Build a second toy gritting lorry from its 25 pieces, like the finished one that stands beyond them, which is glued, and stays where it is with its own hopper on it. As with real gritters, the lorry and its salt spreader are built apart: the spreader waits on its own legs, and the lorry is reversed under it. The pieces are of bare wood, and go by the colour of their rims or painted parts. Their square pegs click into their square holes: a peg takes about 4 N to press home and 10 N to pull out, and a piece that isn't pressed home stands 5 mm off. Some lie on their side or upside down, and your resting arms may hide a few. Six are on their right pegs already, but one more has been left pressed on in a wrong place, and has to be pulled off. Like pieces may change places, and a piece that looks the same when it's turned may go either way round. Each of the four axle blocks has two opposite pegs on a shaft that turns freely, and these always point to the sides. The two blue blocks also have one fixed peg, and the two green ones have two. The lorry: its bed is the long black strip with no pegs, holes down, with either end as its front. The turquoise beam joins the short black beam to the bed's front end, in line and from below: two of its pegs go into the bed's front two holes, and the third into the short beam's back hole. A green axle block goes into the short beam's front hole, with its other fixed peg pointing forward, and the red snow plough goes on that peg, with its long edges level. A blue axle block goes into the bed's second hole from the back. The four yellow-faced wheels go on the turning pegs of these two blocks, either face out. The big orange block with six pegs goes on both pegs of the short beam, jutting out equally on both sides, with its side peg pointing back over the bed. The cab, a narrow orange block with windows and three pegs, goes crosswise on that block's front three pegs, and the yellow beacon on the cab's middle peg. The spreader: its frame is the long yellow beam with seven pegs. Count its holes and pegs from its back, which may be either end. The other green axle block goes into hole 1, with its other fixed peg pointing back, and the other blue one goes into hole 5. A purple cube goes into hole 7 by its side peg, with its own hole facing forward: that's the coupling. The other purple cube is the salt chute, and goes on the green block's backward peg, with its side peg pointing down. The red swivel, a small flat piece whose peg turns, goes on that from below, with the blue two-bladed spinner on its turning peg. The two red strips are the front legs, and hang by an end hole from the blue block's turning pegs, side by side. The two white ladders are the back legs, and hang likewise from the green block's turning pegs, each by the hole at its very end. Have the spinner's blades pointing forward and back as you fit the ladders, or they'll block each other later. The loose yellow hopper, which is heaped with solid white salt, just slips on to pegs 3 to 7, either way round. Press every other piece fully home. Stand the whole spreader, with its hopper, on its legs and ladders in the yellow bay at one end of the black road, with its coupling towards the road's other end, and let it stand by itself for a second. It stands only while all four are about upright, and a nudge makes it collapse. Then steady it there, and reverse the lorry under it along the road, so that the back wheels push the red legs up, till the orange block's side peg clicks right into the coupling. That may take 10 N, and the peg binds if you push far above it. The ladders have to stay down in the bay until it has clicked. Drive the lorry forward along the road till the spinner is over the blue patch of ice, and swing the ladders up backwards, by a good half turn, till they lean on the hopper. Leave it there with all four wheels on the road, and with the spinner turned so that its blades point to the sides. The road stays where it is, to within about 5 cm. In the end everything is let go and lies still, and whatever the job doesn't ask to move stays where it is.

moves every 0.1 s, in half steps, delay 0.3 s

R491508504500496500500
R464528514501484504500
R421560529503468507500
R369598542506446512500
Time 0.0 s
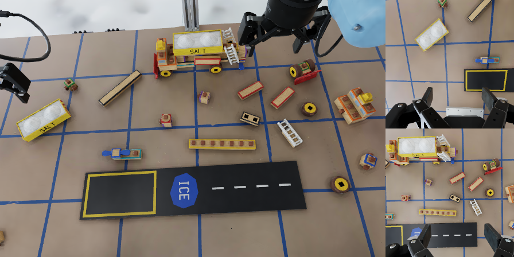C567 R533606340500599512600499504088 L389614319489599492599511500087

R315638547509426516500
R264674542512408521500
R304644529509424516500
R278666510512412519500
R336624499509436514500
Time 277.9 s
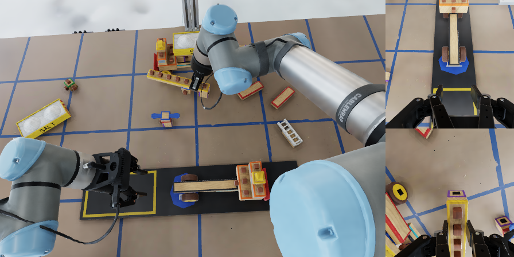C567 R489680371476597509469501405031 L456667283548588502505500400054

R499494467500512498490
R502486431500526498490
R503478392499540498490
R506472358499552498490
R512472334499558498490
R517476329500560500490
R519480340500554500490
R517488373502544500490
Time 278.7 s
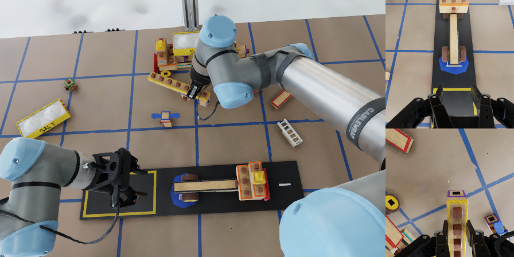C567 R489677359479597512455501410031 L456667283548588502505500400054

R514494413500530500490
R508498446500518500490
R504500472500510500490
R503500486
R502502492
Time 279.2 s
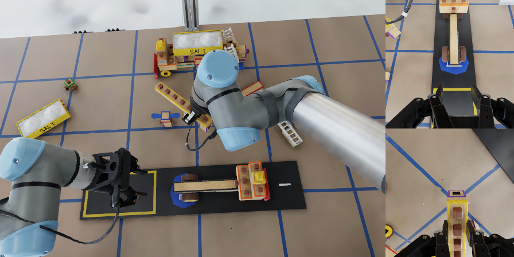C567 R491674339482597517434501425031 L456667283548588502505500400054

R501502496
hold
hold
hold
hold
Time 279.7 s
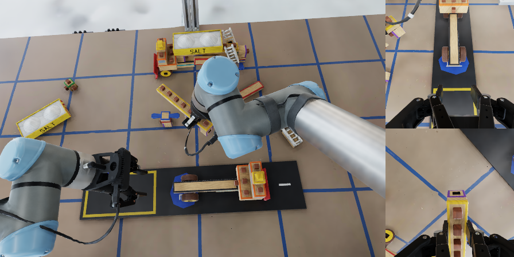C567 R492674336483597518432501427031 L456667283548588502505500400054

hold
L500500502498498500500
L499498506496494501500
L497496514491486502500
L497492524487478505500
L494488534480470508500
L494486544475462509500
L494484552471454512500
L496482561468446513500
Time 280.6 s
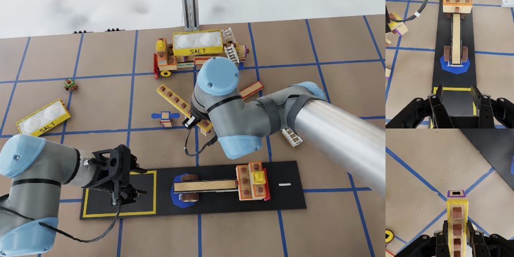C567 R492674336483597518432501427031 L456667285547588502510497401054

L497482567468440515500
L499482574468436515500
L500482578467432517500
L502484581467430517500
L504484581469430518500
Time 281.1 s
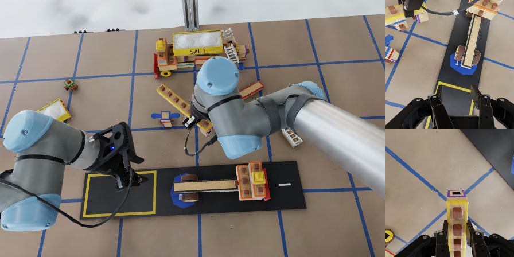C567 R492674336483597518432501427031 L455664293542591499534484408054

L506486581471430518500
L509488578473432518500
L511490575476434517500
L513494569477438517500
L512496562482444514500
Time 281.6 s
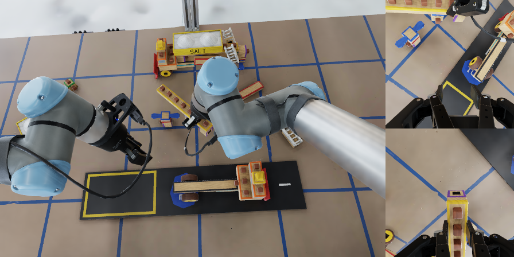C567 R492674336483597518432501427031 L456662305534594498566475430054

L512496554485452513500
L510498543489462510500
L507498532492472508500
L506500520495482505500
L504500511497490503500
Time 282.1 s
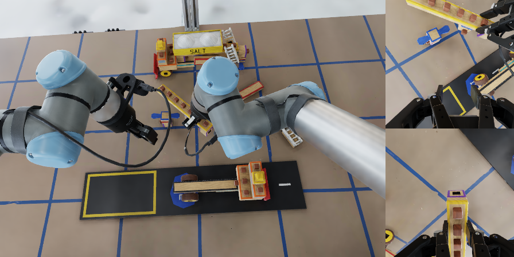C567 R492674336483597518432501427031 L457660315527596497586475456054

L501500506
hold
hold
hold
hold
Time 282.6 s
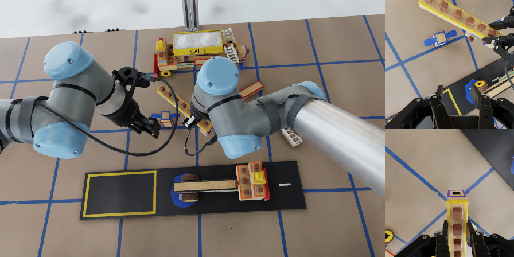C567 R492674336483597518432501427031 L458660318524597497591476466054

L502500500500498500500
L503500507498494501500
L505500515495486503500
L508500527494476507500
L510500537492466508500
L514500546491458510500
L518502555489448514500
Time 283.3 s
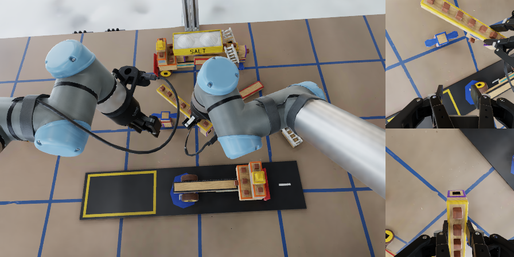C567 R492674336483597518432501427031 L458660319524597496592476469054

L522502563488440516500
L527504570488434516500
L530506575490430518500
L533508578492426519500
L537508578492424519500
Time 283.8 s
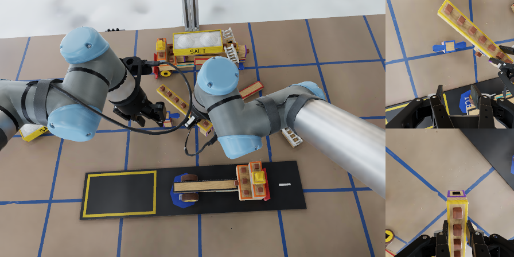C567 R492674336483597518432501427031 L460660326519598496598481492054

L540510577494424519500
L542512575496424518500
L543514572498426518500
L542514567498430516500
L541514561501434515500
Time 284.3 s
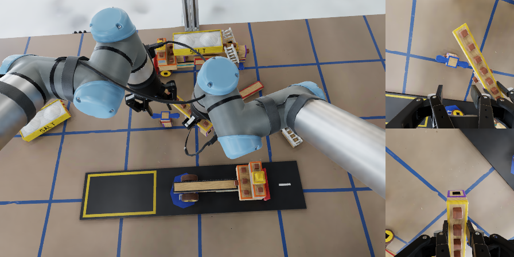C567 R492674336483597518432501427031 L465661338510599497595491530054

L537514554501442513500
L533512545502450511500
L526510537502460509500
L520508527501470506500
L512506517501482504500
